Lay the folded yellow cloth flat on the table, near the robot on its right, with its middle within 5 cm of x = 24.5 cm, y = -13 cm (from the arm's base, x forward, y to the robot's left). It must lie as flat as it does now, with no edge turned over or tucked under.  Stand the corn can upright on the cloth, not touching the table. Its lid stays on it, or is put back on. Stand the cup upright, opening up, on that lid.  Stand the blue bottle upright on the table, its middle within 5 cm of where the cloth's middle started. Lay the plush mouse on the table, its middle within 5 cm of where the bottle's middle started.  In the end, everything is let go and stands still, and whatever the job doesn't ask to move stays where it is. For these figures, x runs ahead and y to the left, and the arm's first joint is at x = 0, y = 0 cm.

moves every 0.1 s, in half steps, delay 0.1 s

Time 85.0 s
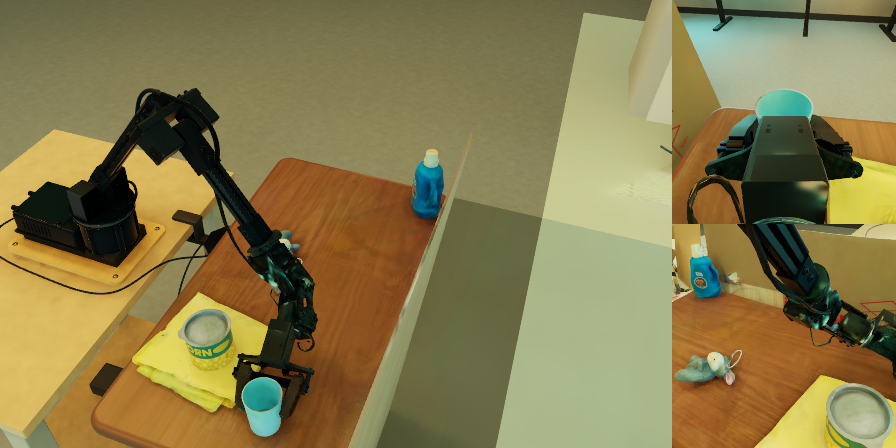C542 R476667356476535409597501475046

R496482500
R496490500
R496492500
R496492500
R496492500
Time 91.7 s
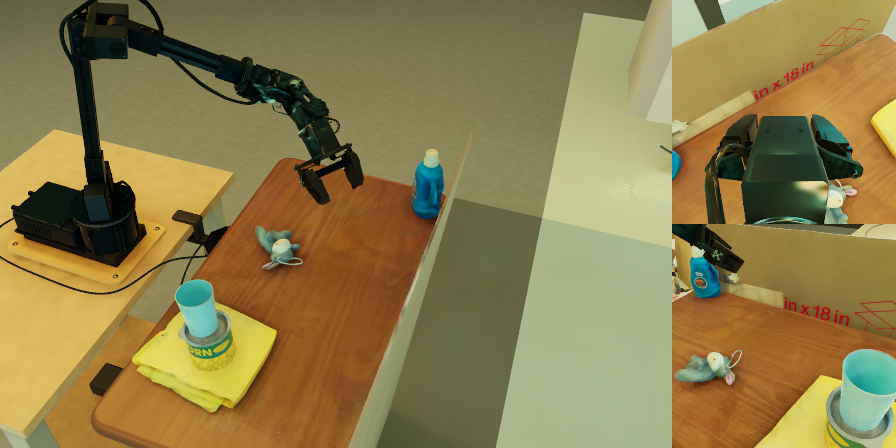C542 R501642430545567440580499560051

R536496536508480506500
R544498546509472512500
R552494552510468510500
R552496550510468510500
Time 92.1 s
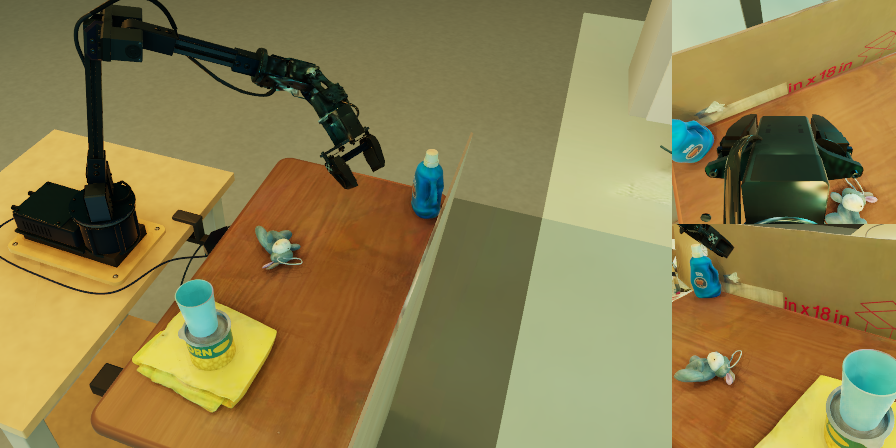C542 R510640438551572453568500573051

R548498544511468512496
R546496538509470512500
R542500534507472514500
R539500530507472516500
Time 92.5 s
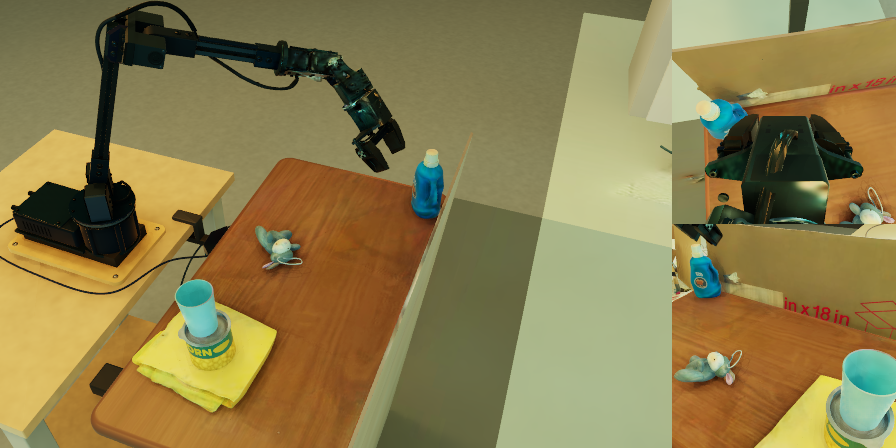C542 R520639447554578470548500588048

R539504530507472516500
R541504530505476516500
R540508532503484512500
R535512530502492508500
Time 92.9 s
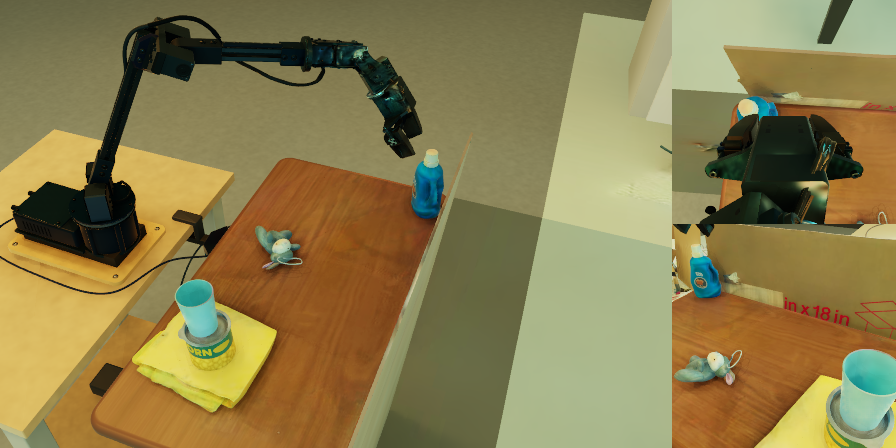C542 R529638455552583483529501596048

R527512529502494506500
R521510529502494506500
R515508527502494506500
R511506522500494504500
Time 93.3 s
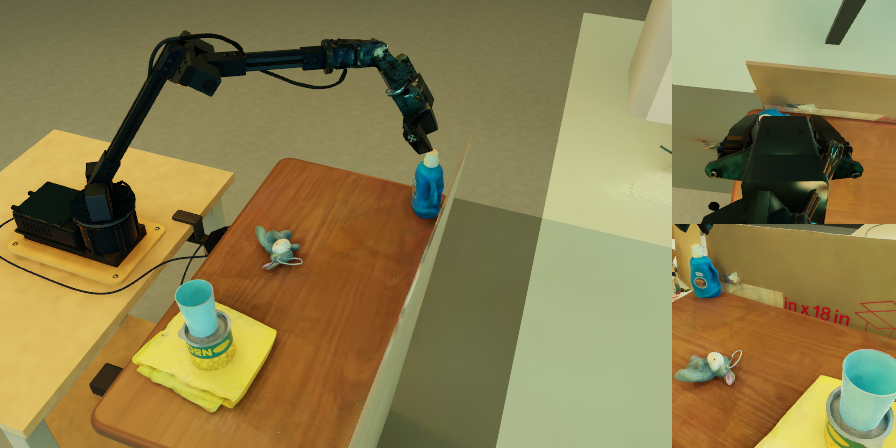C542 R535640459551585485526501597048

R507510516500496506500
R505510514502494506500
R505512514502494506500
R505512512502494506500
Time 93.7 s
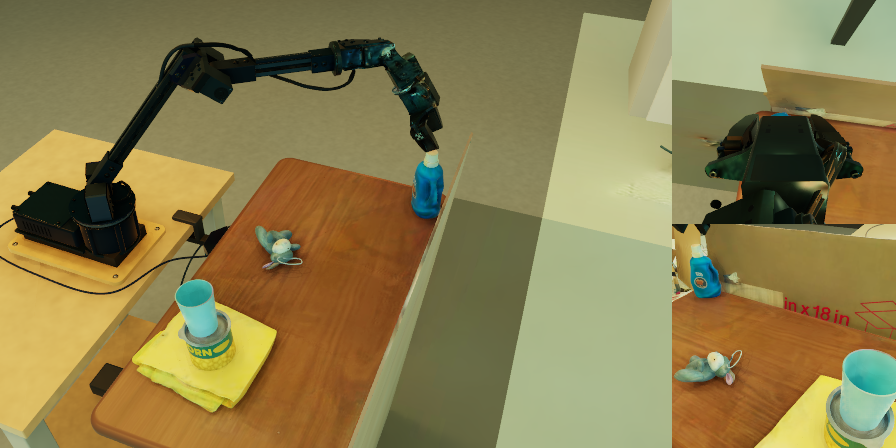C542 R538641462551585487522501597048

R505512512500494506500
R502510510502496506500
R498506508
R496502504
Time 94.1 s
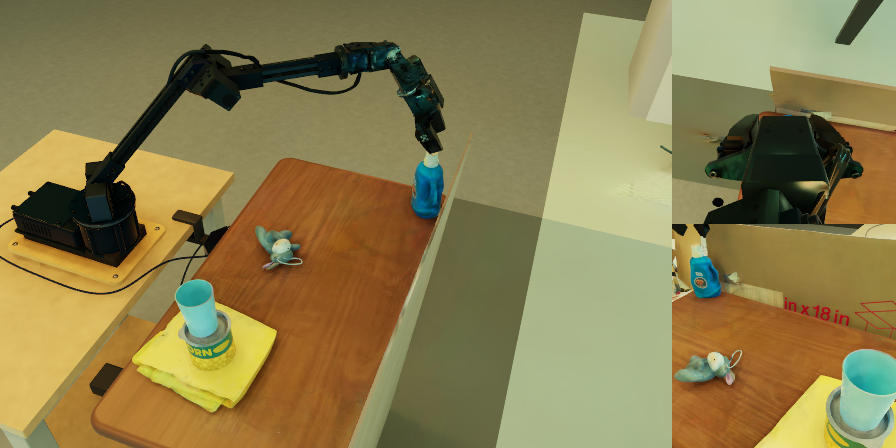C542 R539643463550586489520501598048

R496500502
R496500502
R496500502
hold
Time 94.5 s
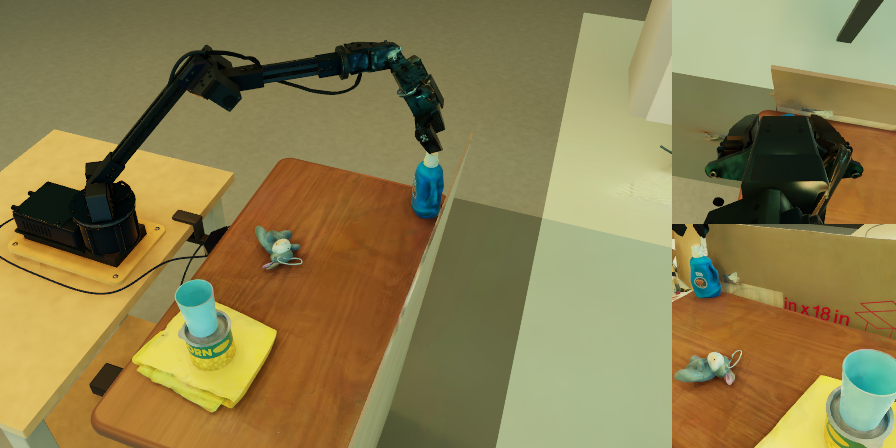C542 R539643464549586489519501598048

hold
hold
hold
R500518498498502500500
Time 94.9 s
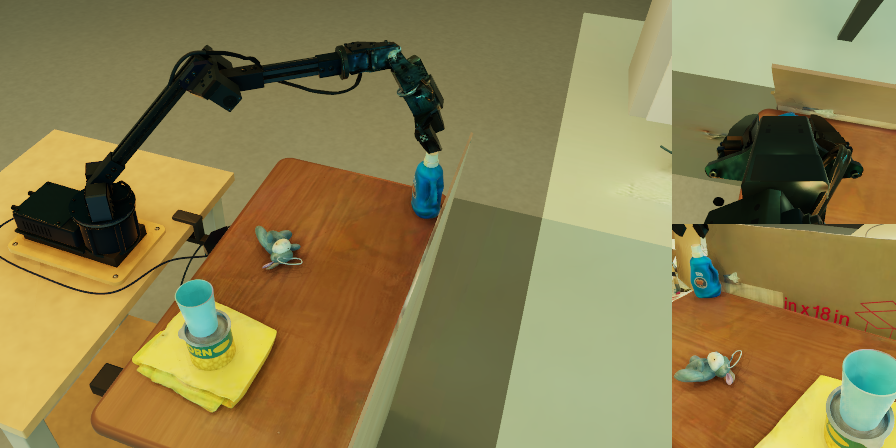C542 R539643464548587490519501598048

R500540496
R500544498
R500538498
R502524498
R502516498
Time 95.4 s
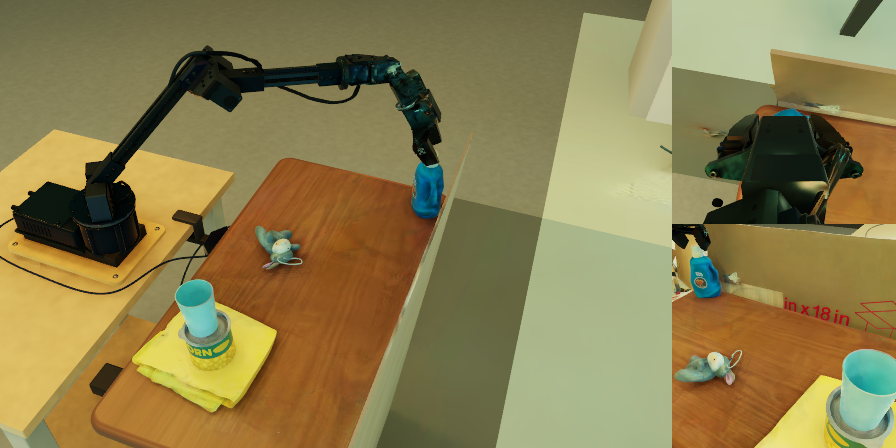C542 R539650464547588490519501598048

R504512498
R502514498
R502508498498500496492
R502504498498500498492
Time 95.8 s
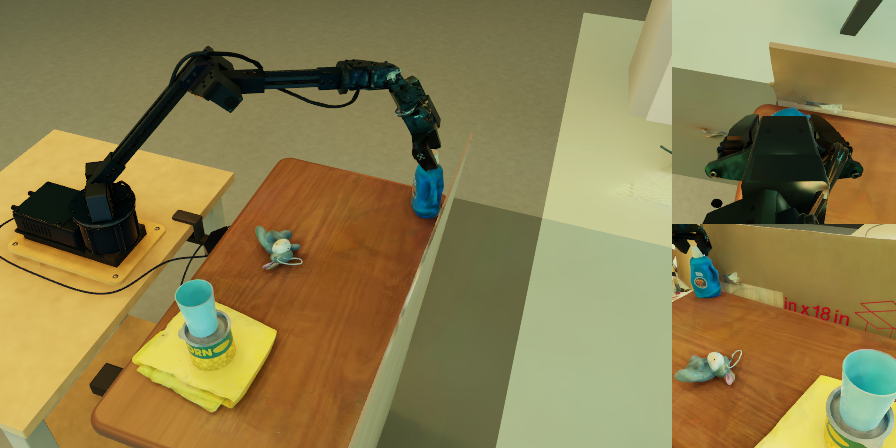C542 R539652464547587490519501598046

R504500498498500496484
R504500498498500496484
R504498500500500496484
R504498500500500496484
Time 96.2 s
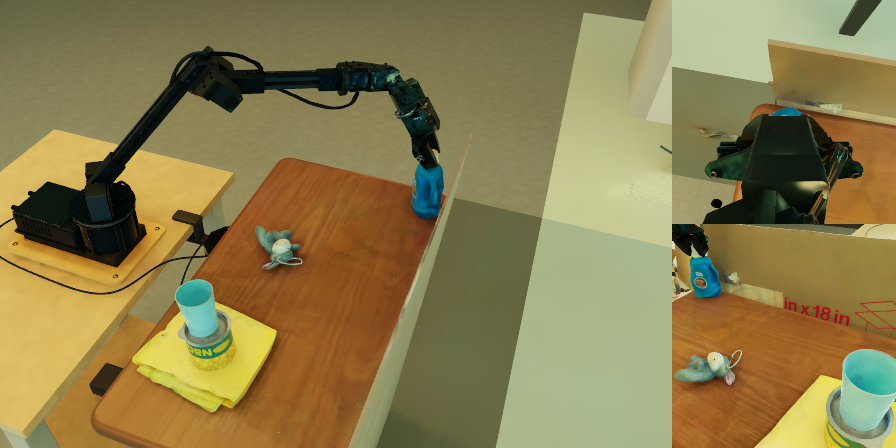C542 R539653464548587489519501598026

R502498500500500498485
R500500500500500500486
R500500500500500500492
R500500500500500500492
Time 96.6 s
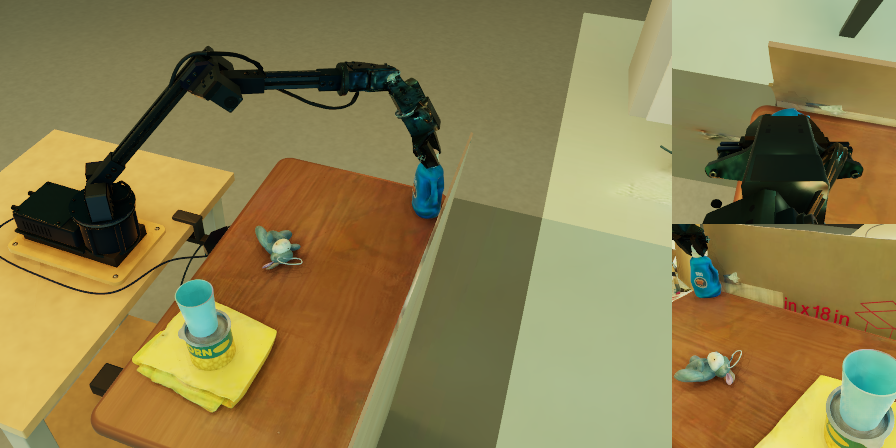C542 R539652464548587489519501598023

R500472500500500498492
R500446502502500496490
R500440502
R502448502
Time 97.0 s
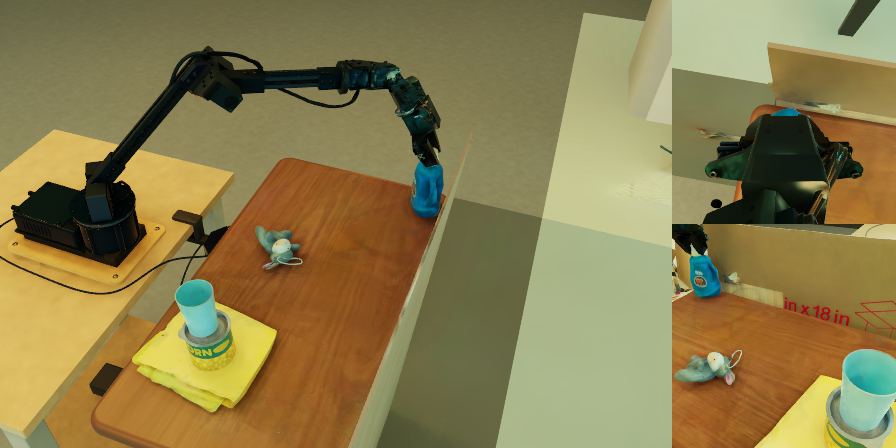C542 R539651464548587489520502598023

R500464502
R498480502
R498488502
R498488500
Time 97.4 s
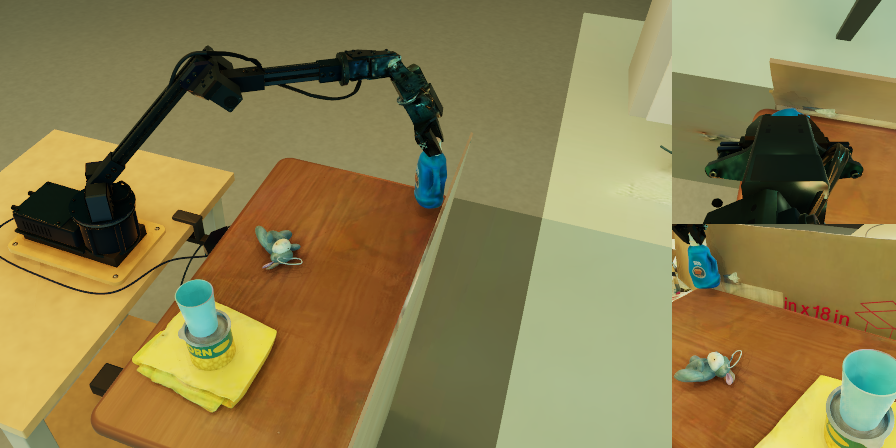C542 R539646464549587488520502598023

R498488500
R498488502
R498490502
R500492500
R500494500
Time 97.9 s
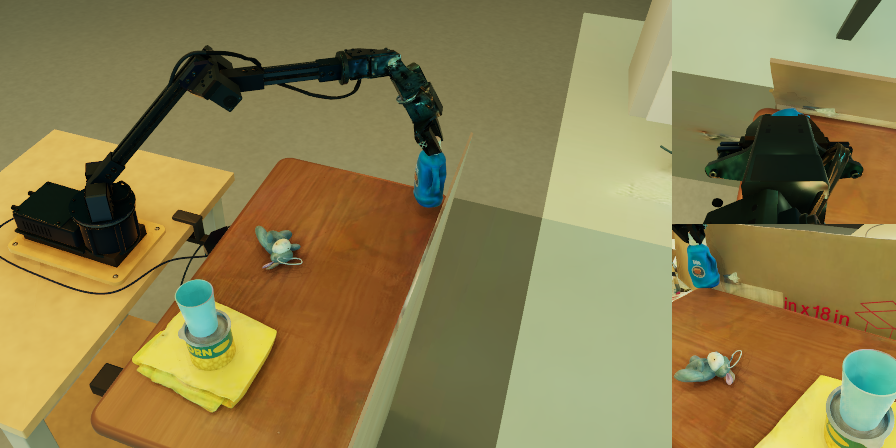C542 R539646464549587489520502598023

hold
hold
hold
R487494479
R474488457
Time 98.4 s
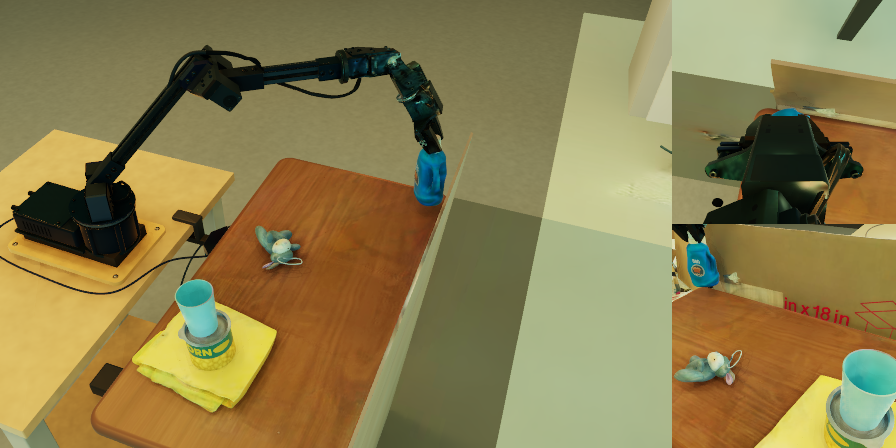C542 R539645464548587489519502598023

R465482440
R463484426
R460488418
R475488441
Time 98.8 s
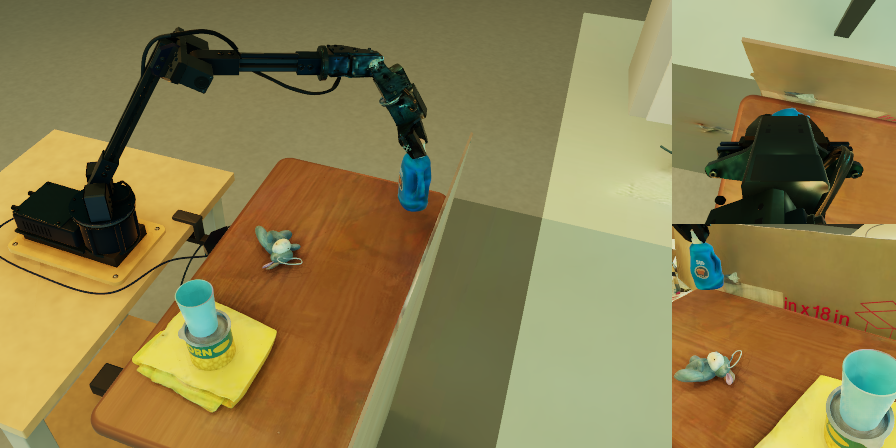C542 R531643456548587490517502599023

R476492447
R467498441
R459498428
R471494437500506498490
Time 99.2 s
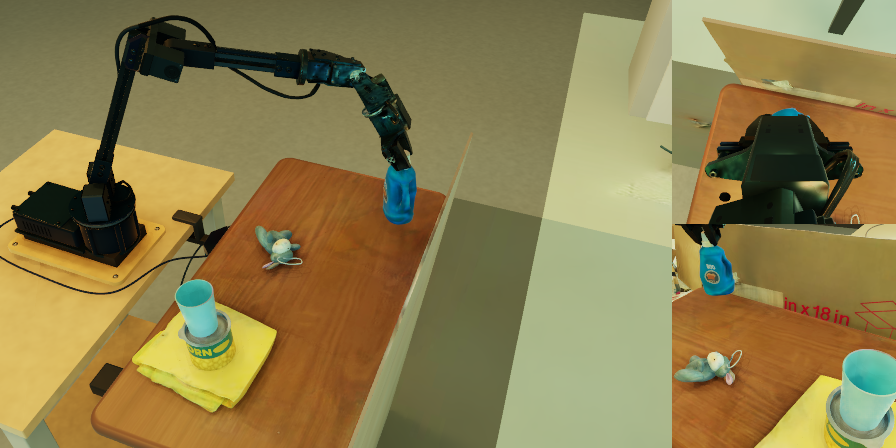C542 R524642447548587491516502599024

R473494439500506498490
R465500440
R457500430
R469498439500506496490
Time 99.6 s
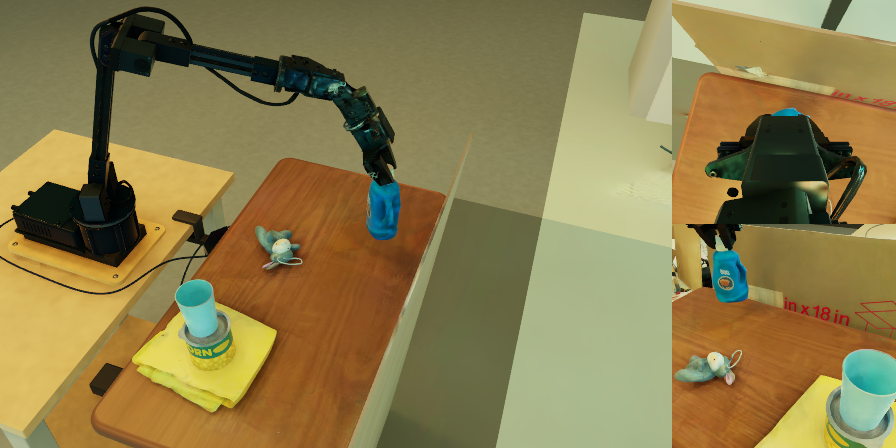C542 R517642437547588491516502599024

R469500439500506496490
R463502436
R457502426500506498490
R469498439500508496490
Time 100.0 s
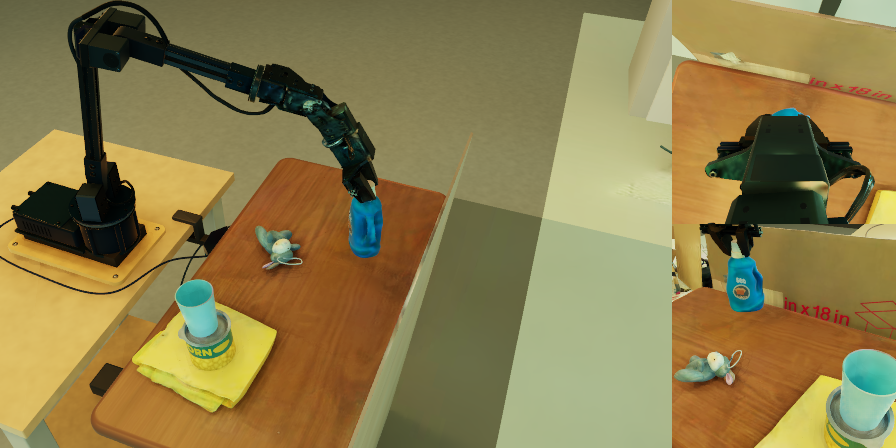C542 R510642427548587491516502599024

R469504441498506498490
R463508438
R459510430500506498490
R467508439500508498490
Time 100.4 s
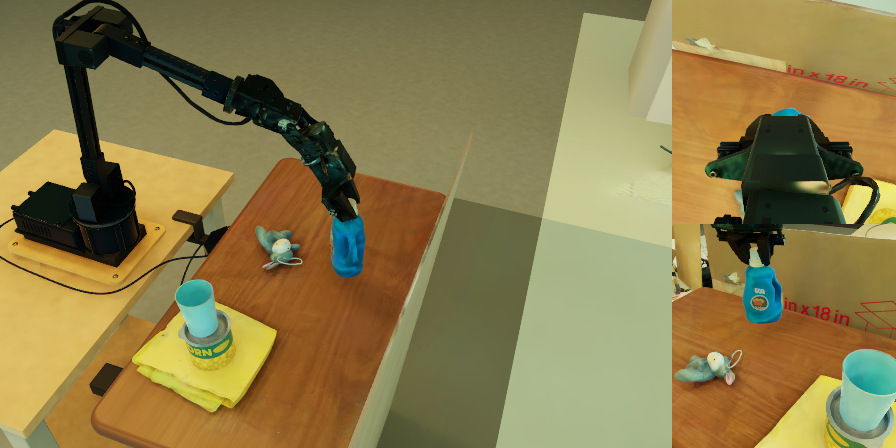C542 R503643417548588491516502599024

R478520459500508498490
R487532473
R489536480
R491534480500504502490
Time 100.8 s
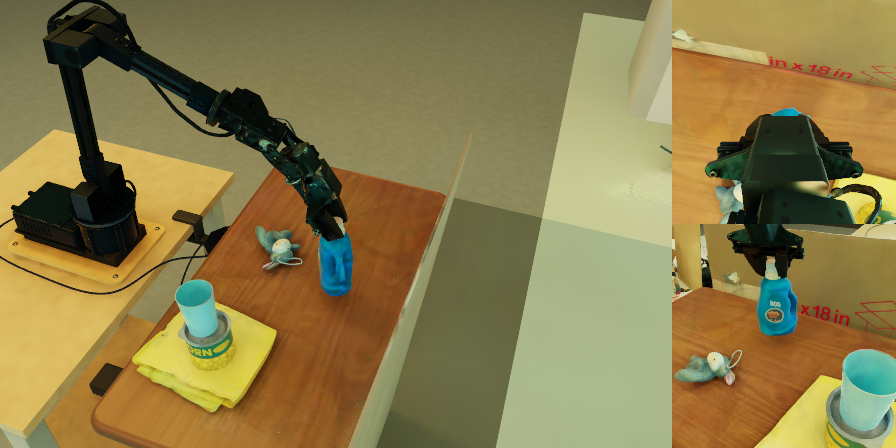C542 R499646412549587490518502598024

R493530482
R493524482
R495524486
R495524488
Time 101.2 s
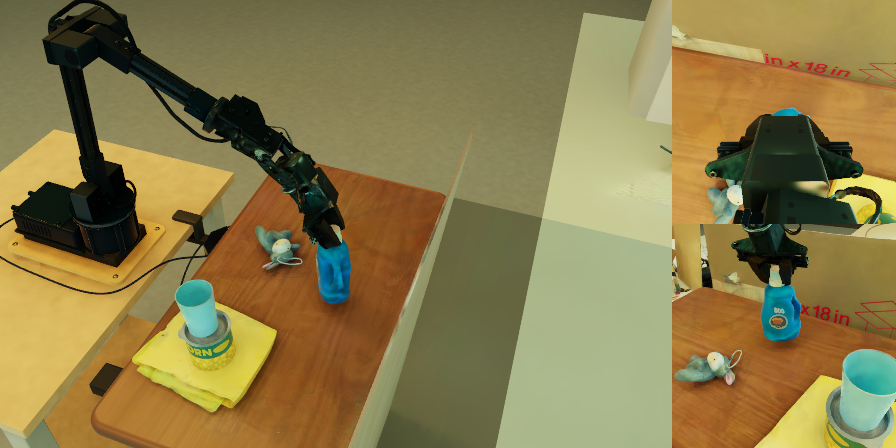C542 R499648410550586490518502598024

R498524490
R496528490
R498526490
R498518490500504504520
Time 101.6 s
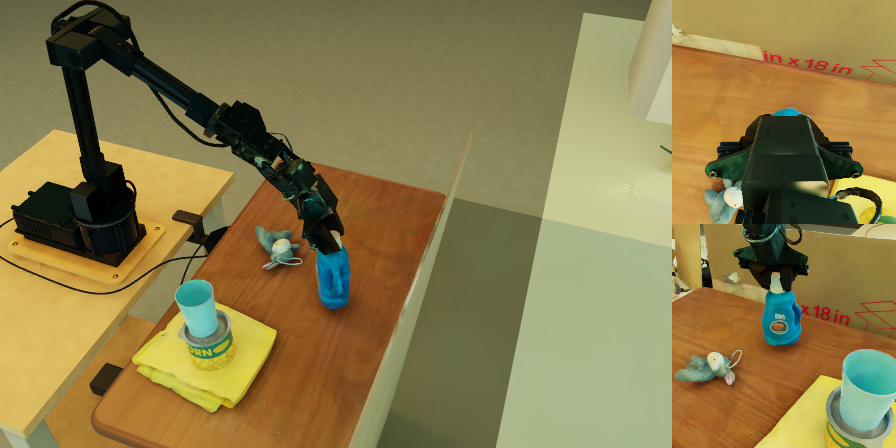C542 R499650410550586490518502598024

R498514490500504502520
R496512490500502502514
R496512490
R496512490
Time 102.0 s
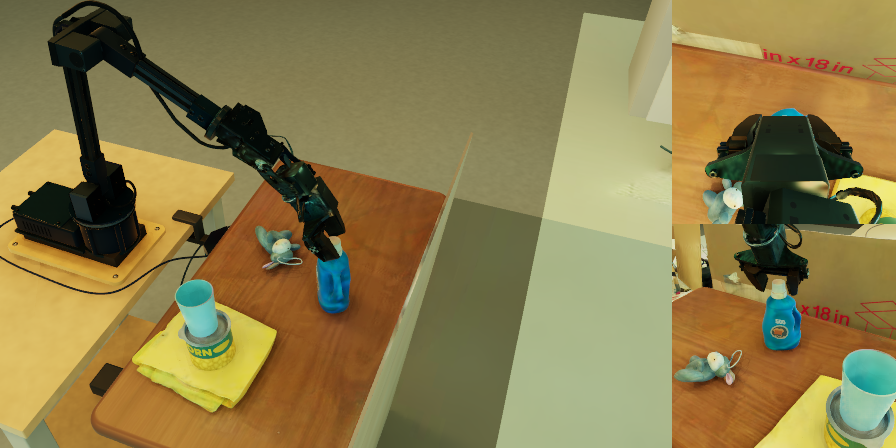C542 R499651410549586490518502598042

R498512490
R498508492
R498506496
R500504498
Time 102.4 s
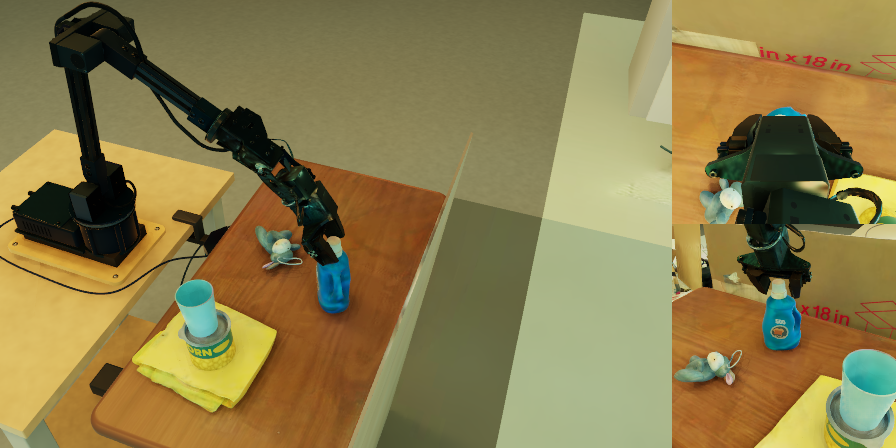C542 R498652409549587489519502598042

hold
hold
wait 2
R502470500498500498500
R504440498496502496500
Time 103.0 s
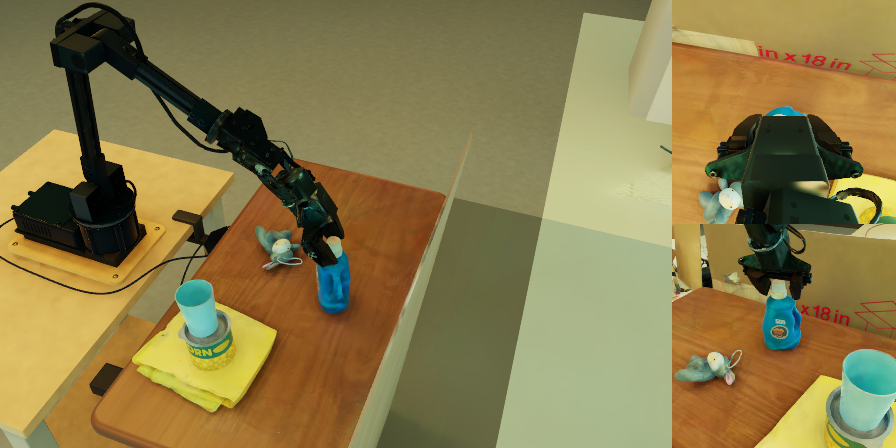C542 R498653409548587489519501598042

R483442519498510500500
R468452538498516502500
R464480548500522504500
R466504550500526506500
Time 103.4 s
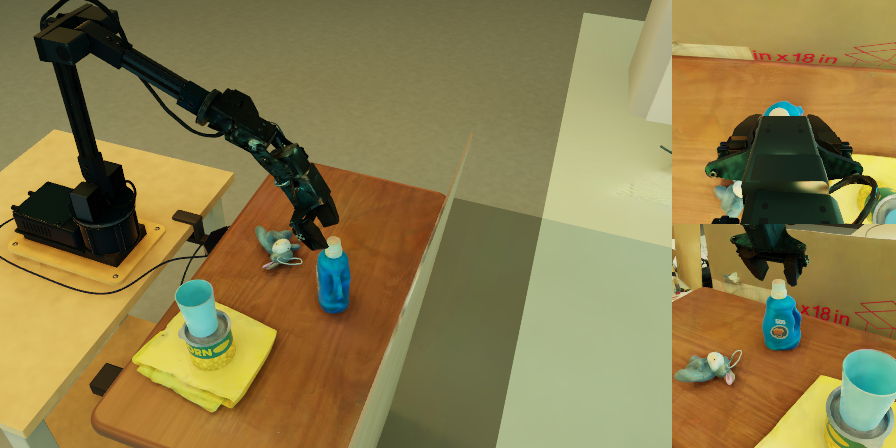C542 R495646411546587483532501595042

R464516548500528506505
R460518552500528506505
R456522554500528506505
R456526554500528506500
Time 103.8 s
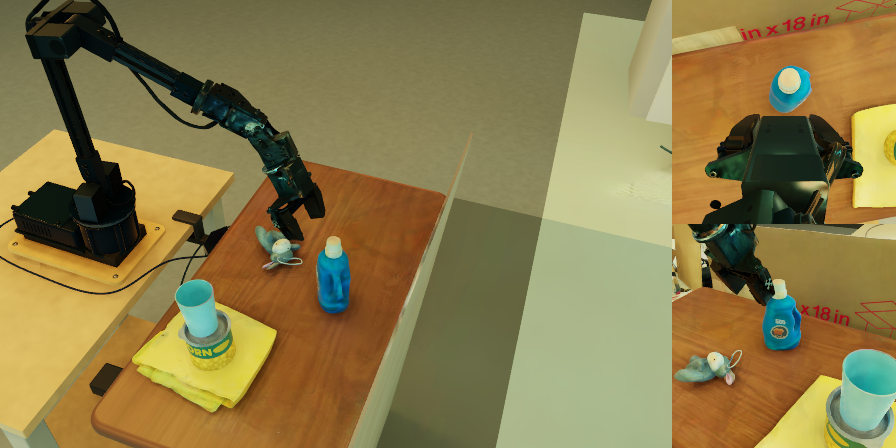C542 R487650418537589475556500583046

R458532550500528508500
R464532542500526510500
R477520527498514508500
R481518523498510504500
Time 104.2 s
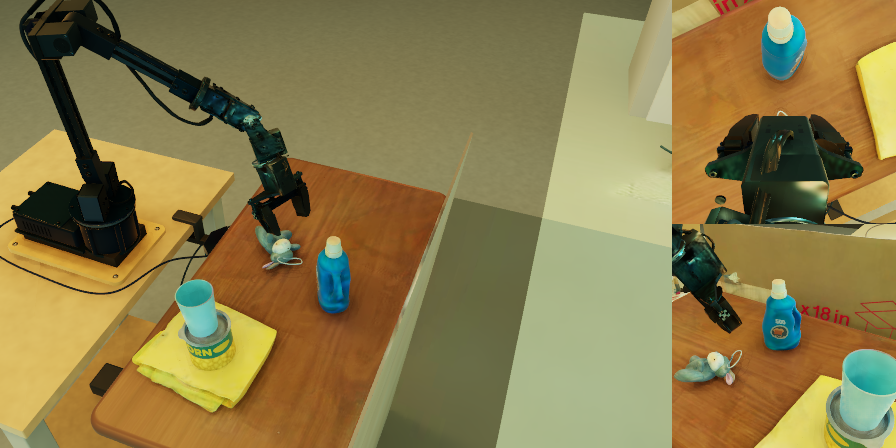C542 R480655426529591470573499569048

R481520521498510502500
R479524521498508506500
R485520517498506504500
R487514515496504504500
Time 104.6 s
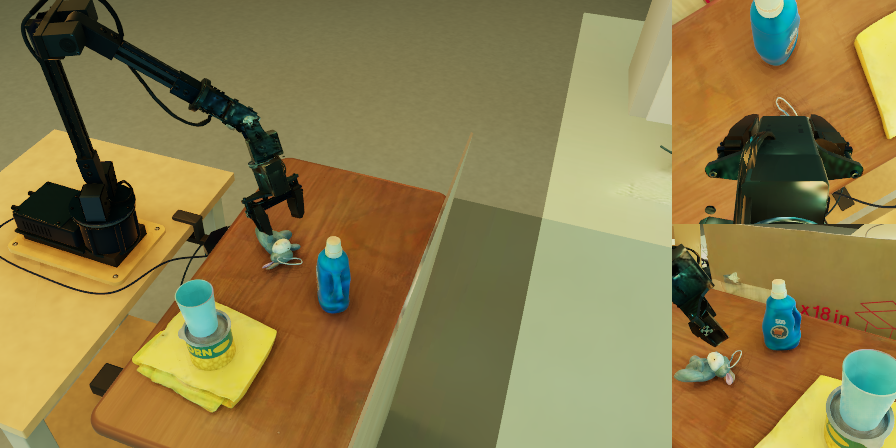C542 R477659429525592469579499562048

R490510510496502504500
R492510508498502502500
R492512506498504502500
R494514508498504502500
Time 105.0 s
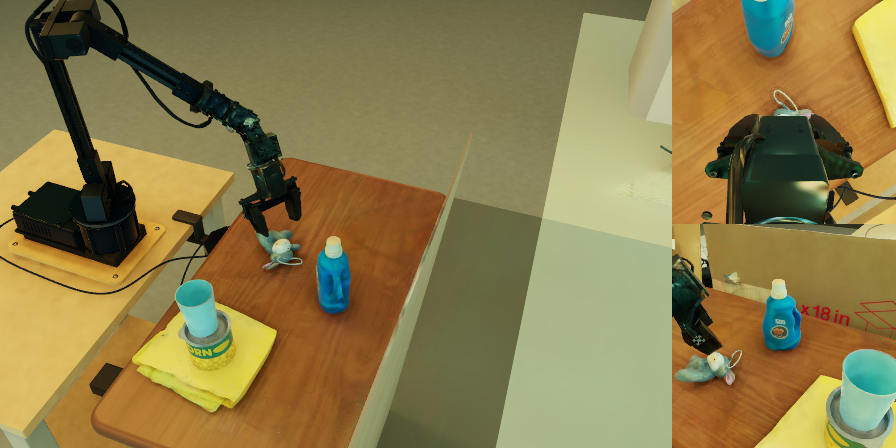C542 R476661431523592468582499558048

R496514510
R496510506
R498504504
R500500504
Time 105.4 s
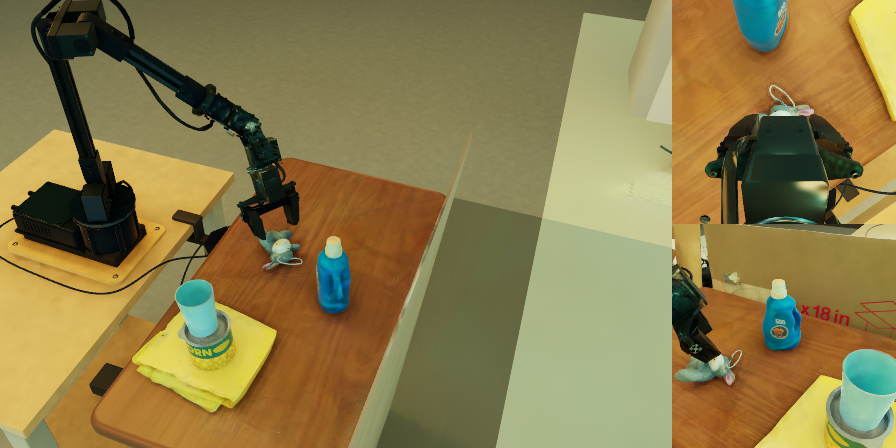C542 R475664431521592468583501555048

R500500504
R500500504
R500500504
hold
hold
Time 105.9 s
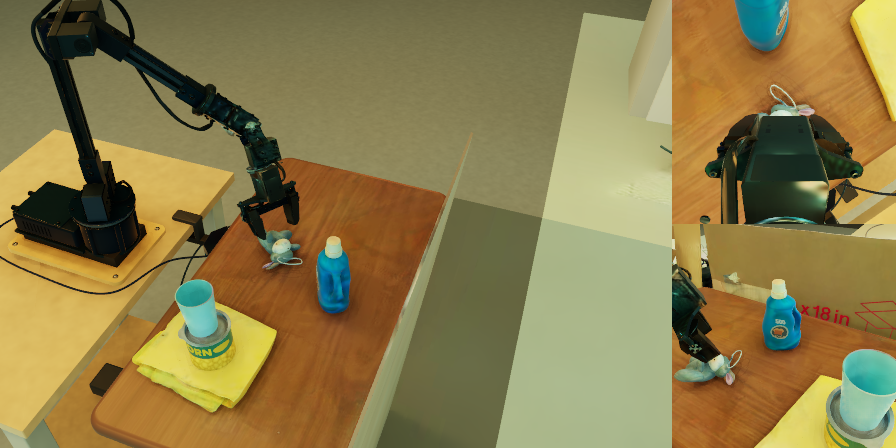C542 R475664432521592467583501556048

hold
hold
R500520500
R500542500
R496554500
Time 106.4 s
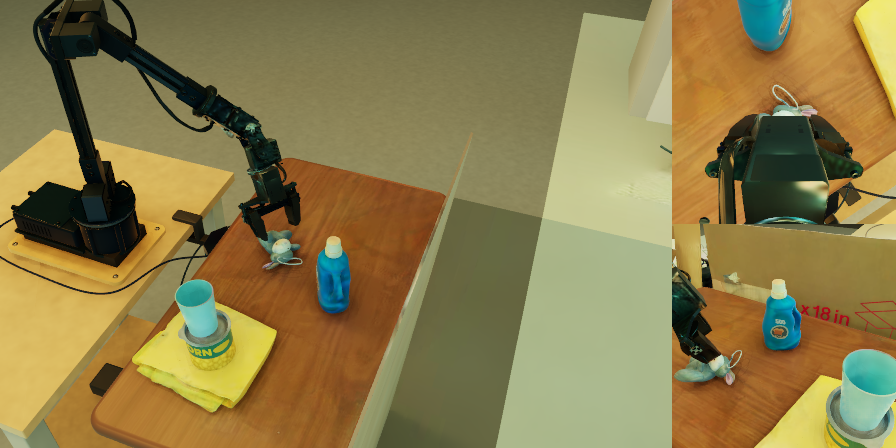C542 R476666432523592467582500557048

R494554500
R496538500
R496524502
R500514500500502502500
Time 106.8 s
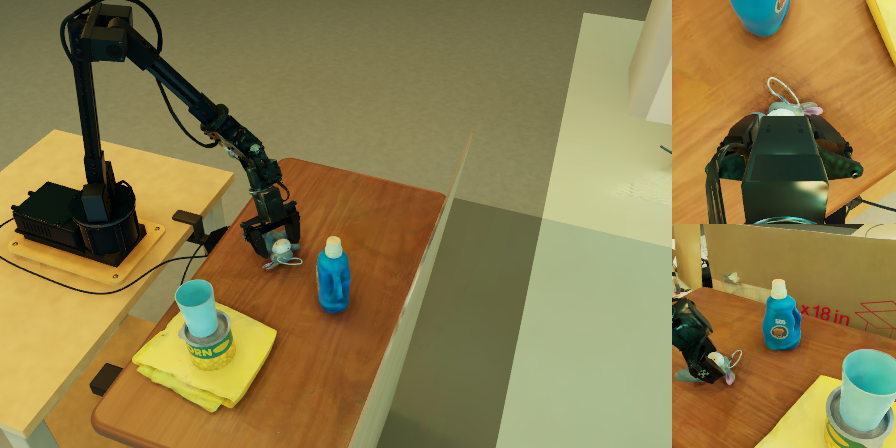C542 R475674432522592467582501557048

R498514500
R498510500500500502494
R500504500500500500494
R500502500500500500488
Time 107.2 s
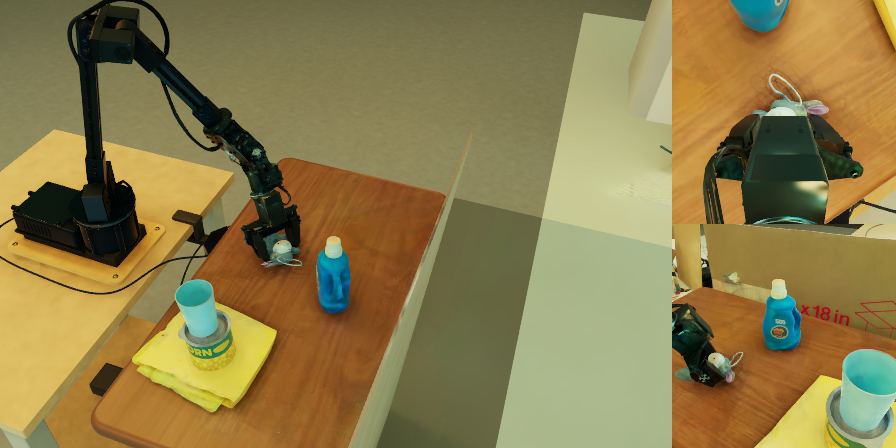C542 R475676432521592467583501556045

R498502500500500500488
R498502498500500502488
R498502498500500502488
R500500500500500500488
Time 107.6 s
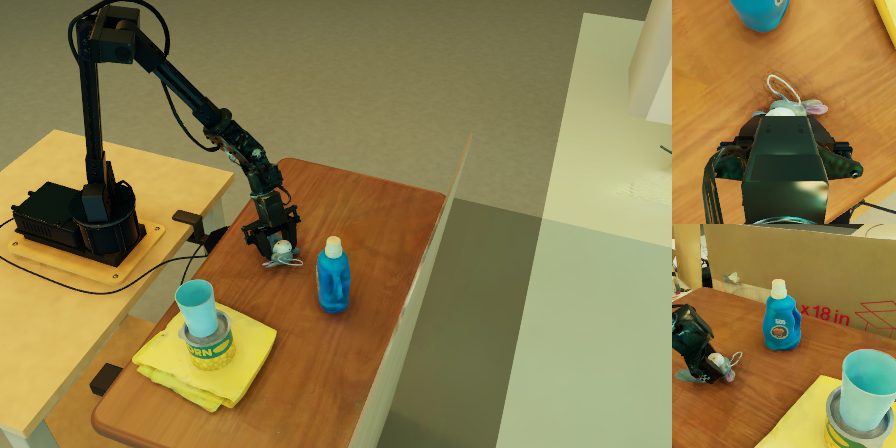C542 R475676432522592467583501556032

R500500500500500500488
R498500500500502500494
R500500500500500500494
R504478500500500498494
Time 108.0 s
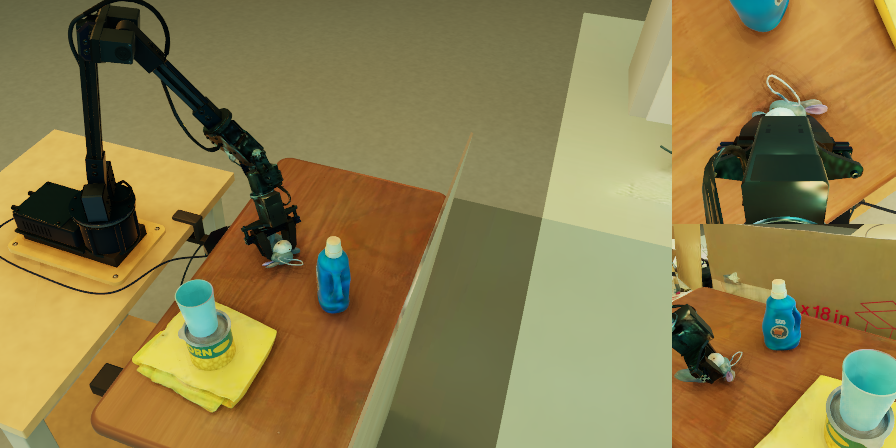C542 R475676432522592467583501556031

R508454500500500496504
R508448500
R508448500502504494500
R508466500
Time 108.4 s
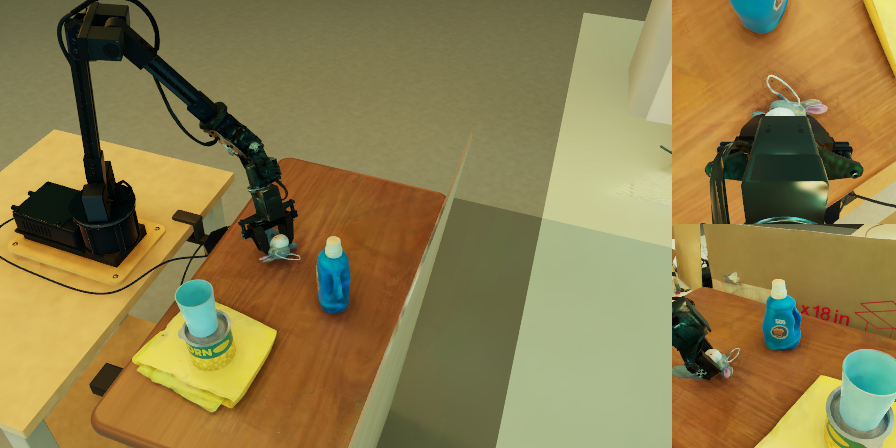C542 R474672432520592467582503557031

R506480498
R504490498
R502490498
R504490498
R504490498
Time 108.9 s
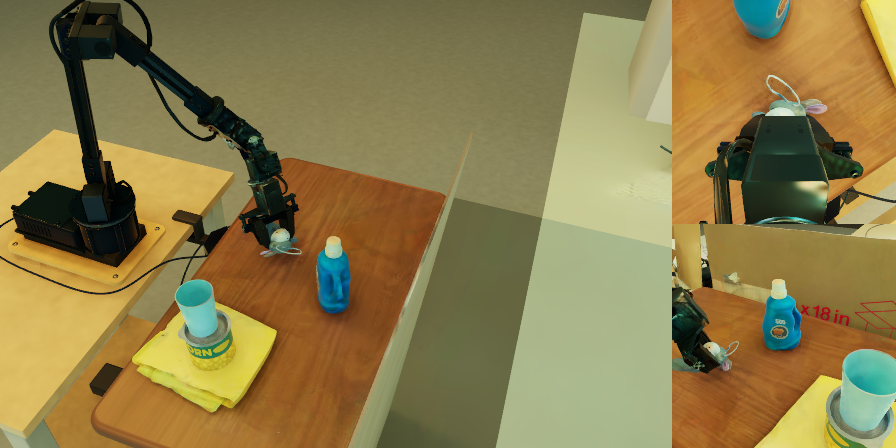C542 R475670432521592468582502557031

R502492498
R502494500
hold
hold
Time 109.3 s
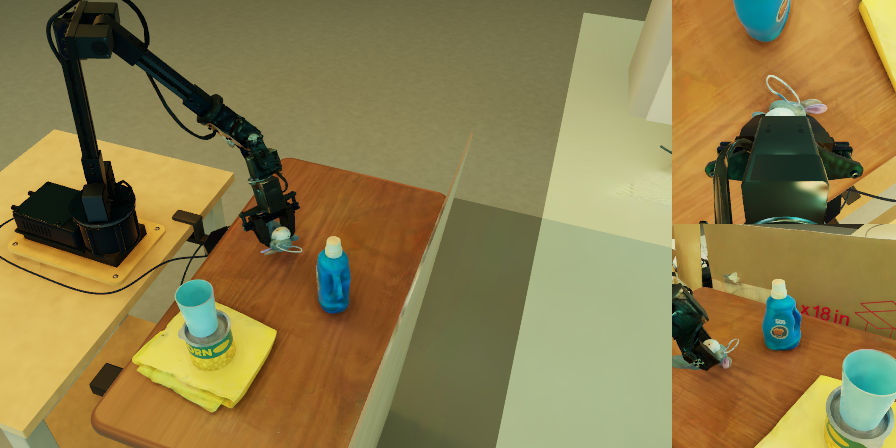C542 R475669432521592468583501556031

hold
R514496509498494502500
R533492518498486504500
R551492530500478504500
R560496537500474502500
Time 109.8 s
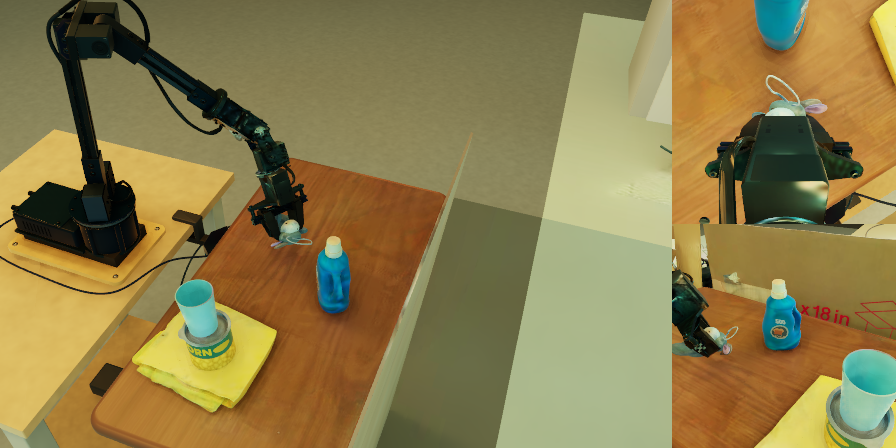C542 R480666434524592468579500561031

R541504528498482502500
R537508526500476502500
R545506530500464502500
R560506535500460500500
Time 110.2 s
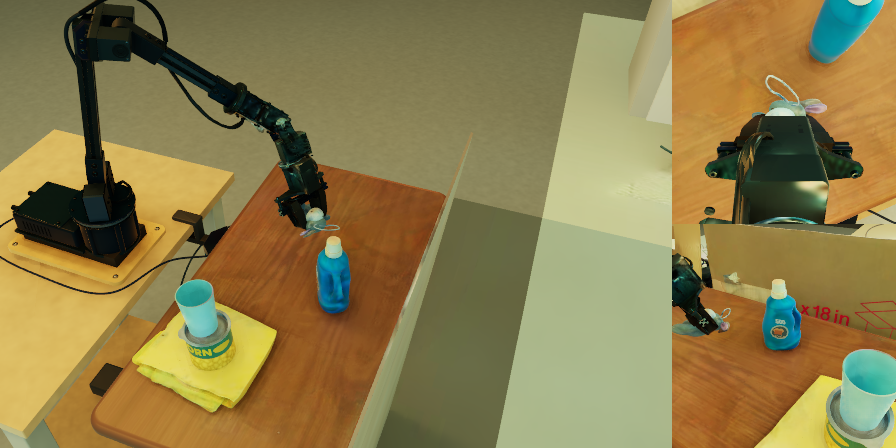C542 R490664439528592472568502574031

R566508539502460500500
R568510541502460500500
R568510541500462500500
R543514528500476502500
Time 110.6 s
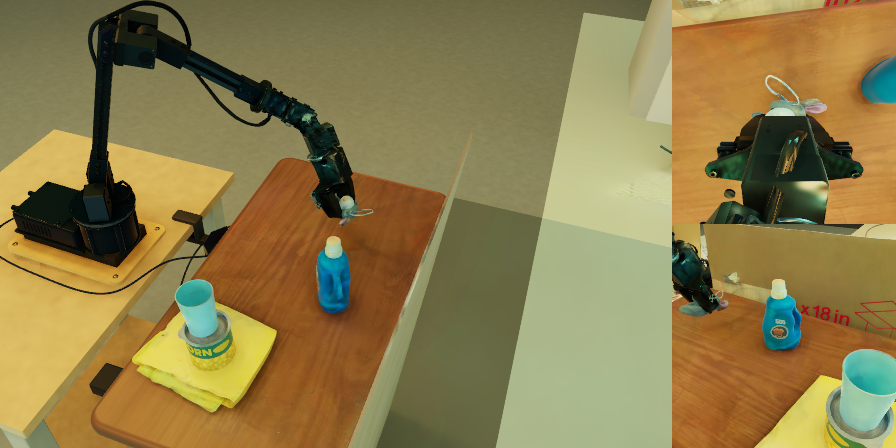C542 R503664445535592481544502590031

R543514530500476502500
R554512536500468502500
R543512528500476500500
R539516524498476502500
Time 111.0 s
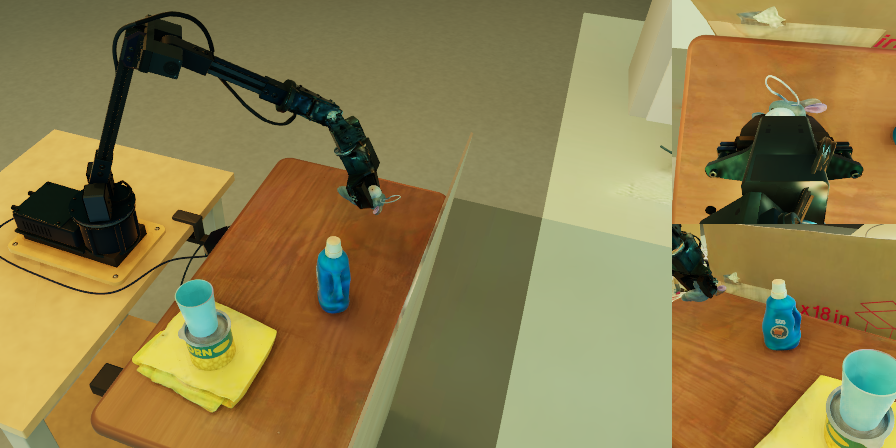C542 R514663451539591489527501596031

R549518526498466504500
R553518530500462502500
R549522528500462504500
R551526530498470504500
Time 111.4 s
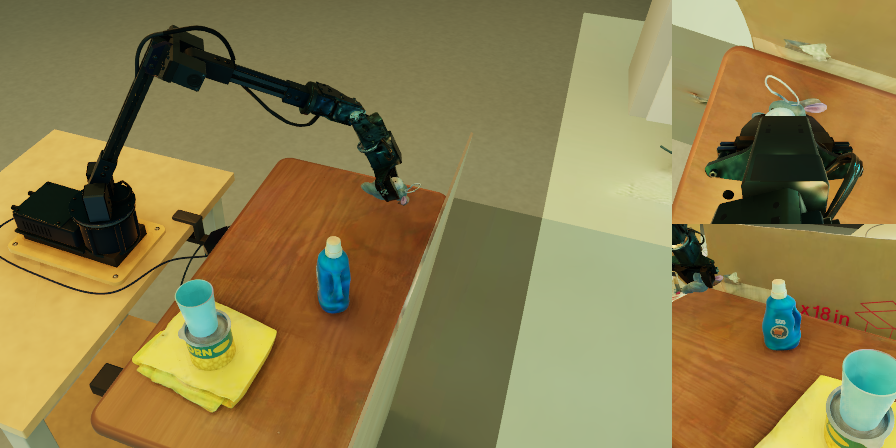C542 R524663457541591498501502600031

R554528532500482502500
R547532530500486502500
R527530521498490504500
R513536513498492504500
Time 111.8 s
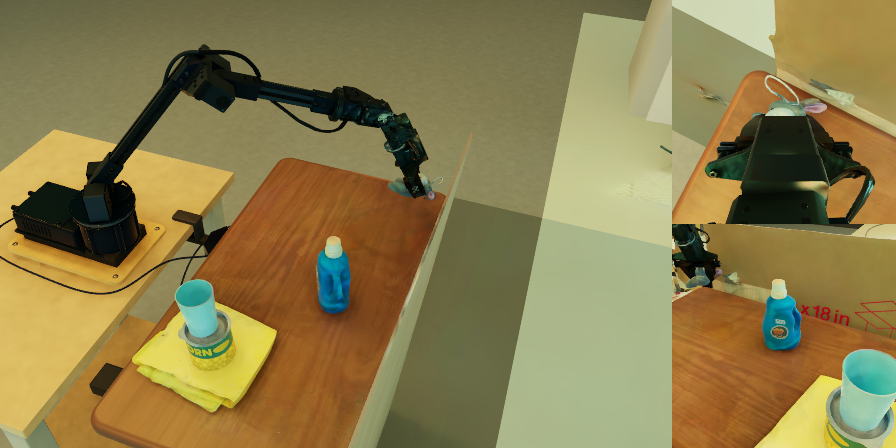C542 R534665461541591503489502599031

R506542510500490502500
R506544504500492502500
R506538504500494500500
R506528502
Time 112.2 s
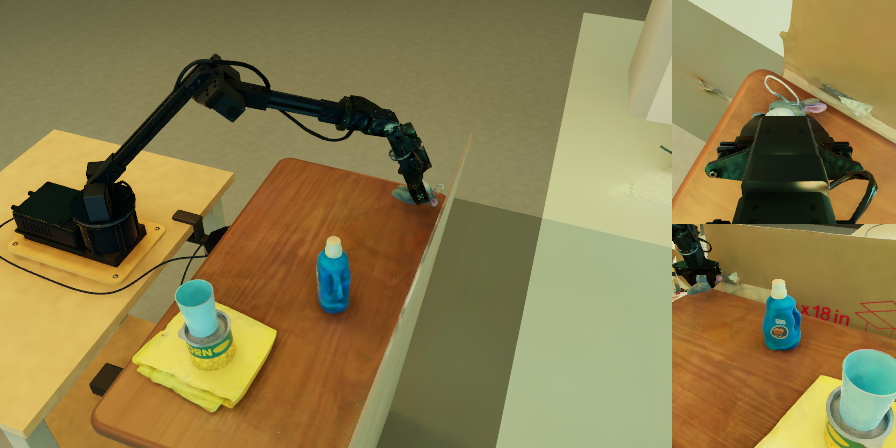C542 R535671463539592505483502598031

R502524500
R500524500
R498526498
R496528498500500502500
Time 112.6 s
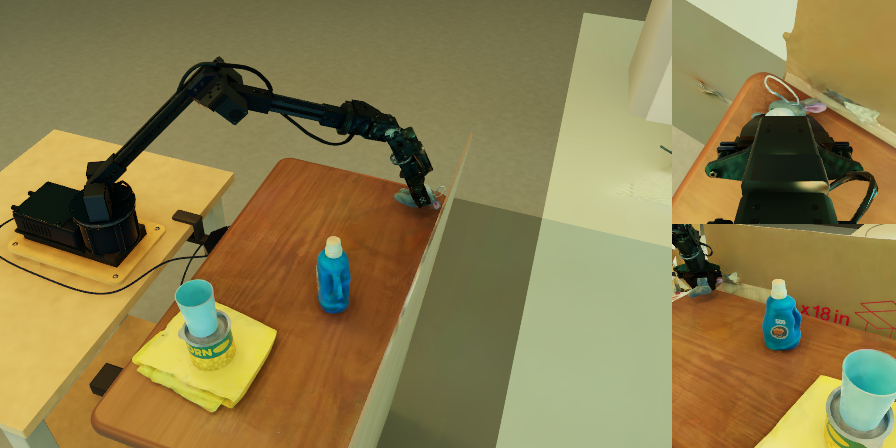C542 R537672463541591506482502598031

R494530500
R496526500498498504522
R498518500498498502522
R498516500500500502514
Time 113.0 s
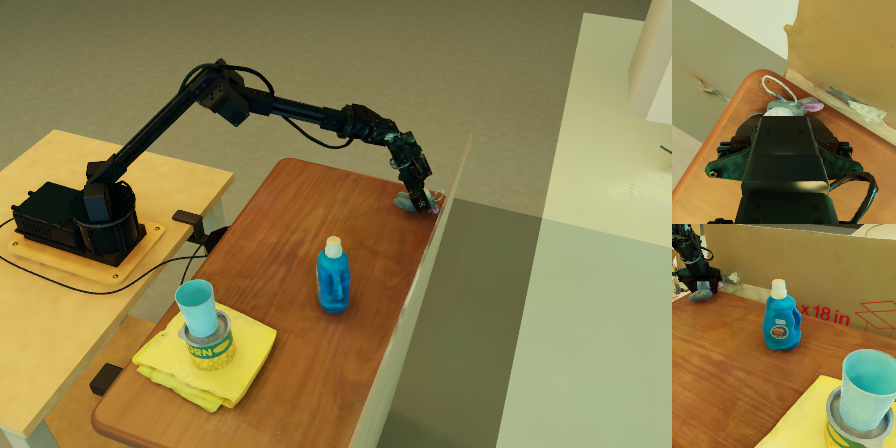C542 R536674463540592506481502598044

R498514498
R496516498
R496516498
R500510500
